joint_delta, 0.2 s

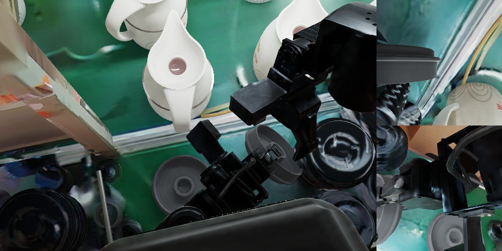R joints -57 -59 83 -124 -7 37 83, 260 -182 228, -48 16 -86, 82 44 -37, 96. L joints 4 6 -54 -102 91 8 57, 241 -177 126, 27 -54 -80, 38 -70 60, 42. Camera 149 9 938, 24 -5 -97, -20 -98 0

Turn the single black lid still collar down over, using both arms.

R500500500500500500500501 L483518476513510480481498
